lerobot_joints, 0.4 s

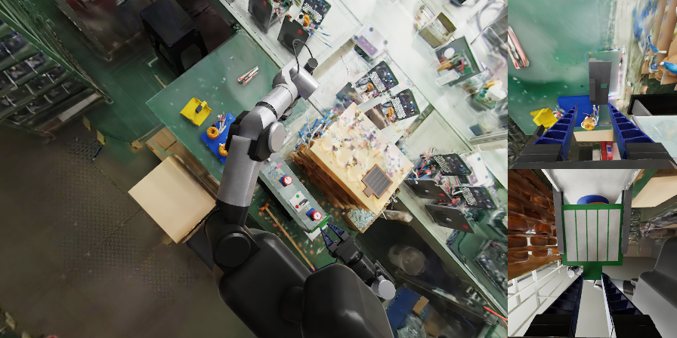R joints -4 -62 14 -113 -137 57 -1, 269 -90 271, 9 97 -24, -100 9 0, 36. L joints 80 161 56 -41 137 73 100, 473 401 195, -1 0 -100, -8 -100 0, 58. Camera 75 312 1058, 18 -4 -98, 71 -68 16
{"right_j1.pos": -3.7, "right_j2.pos": -61.6, "right_j3.pos": 13.8, "right_j4.pos": -113.4, "right_j5.pos": -137.1, "right_j6.pos": 57.1, "right_j7.pos": -0.9, "right_grip.pos": 34, "left_j1.pos": 79.8, "left_j2.pos": 161.4, "left_j3.pos": 55.8, "left_j4.pos": -41.1, "left_j5.pos": 137.1, "left_j6.pos": 72.9, "left_j7.pos": 100.3, "left_grip.pos": 56}

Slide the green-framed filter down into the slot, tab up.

{"right_j1.pos": -3.7, "right_j2.pos": -60.7, "right_j3.pos": 14.6, "right_j4.pos": -111.9, "right_j5.pos": -136.6, "right_j6.pos": 57.8, "right_j7.pos": -2.0, "right_grip.pos": 22, "left_j1.pos": 79.8, "left_j2.pos": 161.4, "left_j3.pos": 55.8, "left_j4.pos": -41.1, "left_j5.pos": 137.1, "left_j6.pos": 72.9, "left_j7.pos": 100.3, "left_grip.pos": 56}
